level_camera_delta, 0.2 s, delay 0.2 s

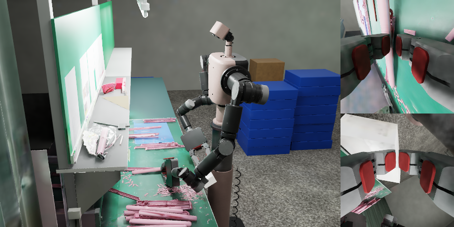R 235 1012 1782, 40 65 -65, 87 -48 6, 9. L -39 1008 1732, -25 48 84, 4 88 -48, 22. Camera 1027, 0 34 94, 100 0 0

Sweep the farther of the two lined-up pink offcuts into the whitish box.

R500500500500500500499 L521501506499506500500
